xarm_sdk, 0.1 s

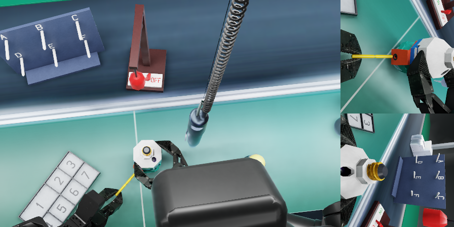R 293 104 111, 72 61 -34, 64 -77 -1, 80. L 184 197 50, 47 -48 -74, -72 -69 -1, 6. Camera 69 50 1217, 29 -3 -96, -11 -99 0
right.set_servo_cartesian([292.8, 103.9, 111.4, -178.7, -70.0, 38.8])
right.set_gripper_position(718)
left.set_servo_cartesian([184.5, 197.0, 49.7, -179.5, -42.2, -46.4])
left.set_gripper_position(57)

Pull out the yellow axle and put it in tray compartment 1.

right.set_servo_cartesian([292.3, 105.0, 113.2, -178.5, -70.2, 38.6])
right.set_gripper_position(590)
left.set_servo_cartesian([185.7, 197.9, 50.4, -179.3, -42.2, -46.9])
left.set_gripper_position(0)
